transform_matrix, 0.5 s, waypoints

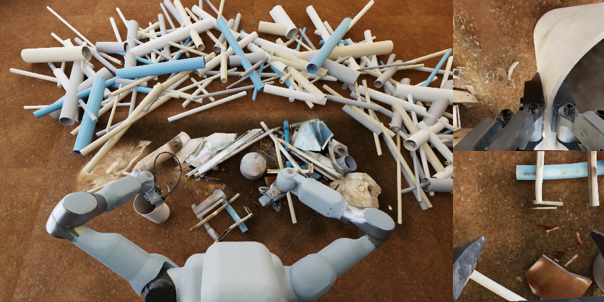R 334 -190 291, -16 21 -97, 81 59 0, 100. L 380 384 261, 0 1 -100, -60 80 1, 5. Camera 77 30 1567, 41 -1 -91, -1 -100 1
right matrix: -0.571 0.805 -0.158 0.334 0.778 0.593 0.207 -0.190 0.261 -0.005 -0.965 0.291; gripper: 0.100
left matrix: -0.801 -0.599 -0.001 0.380 -0.599 0.801 0.008 0.384 -0.004 0.007 -1.000 0.261; gripper: 0.005

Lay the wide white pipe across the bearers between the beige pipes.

right matrix: -0.571 0.805 -0.159 0.334 0.778 0.593 0.209 -0.189 0.262 -0.005 -0.965 0.291; gripper: 0.101
left matrix: -0.799 -0.601 -0.002 0.378 -0.601 0.799 0.005 0.385 -0.002 0.005 -1.000 0.280; gripper: 0.000
